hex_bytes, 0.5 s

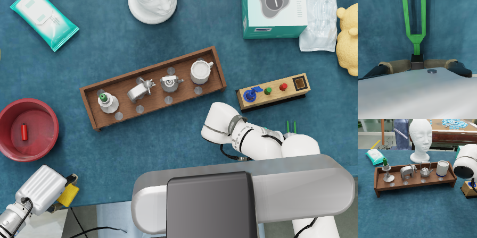R 315 1078 59, 1 98 -18, 100 -1 -2, 17, tips -6 78 129, -6 121 135, -14 89 82, -31 89 77, -50 95 73. L -293 1042 -35, 23 96 -14, 52 0 85, 55, tips -6 56 131, -5 132 138, 6 83 82, 24 84 76, 43 90 74. Camera 1111, 0 99 15, 100 0 0

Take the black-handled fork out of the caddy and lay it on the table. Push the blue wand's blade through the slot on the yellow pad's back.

7E17D283080B7D2808FFF800800800800800800800800800800800800800800800800800800800800800ECA800800800800800800800800800800800800800800800
